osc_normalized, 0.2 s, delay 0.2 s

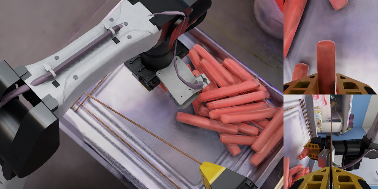R 228 -75 381, 35 94 0, 1 0 100, 1. L 362 73 290, -10 -10 -99, -92 38 5, 17. Camera 146 2 1001, 23 11 -97, 43 -90 0

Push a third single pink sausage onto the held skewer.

[0.000, 0.000, 0.000, 0.000, 0.000, 0.000, 1.00, -0.001, 0.001, -0.003, 0.000, 0.000, 0.000, 0.72]
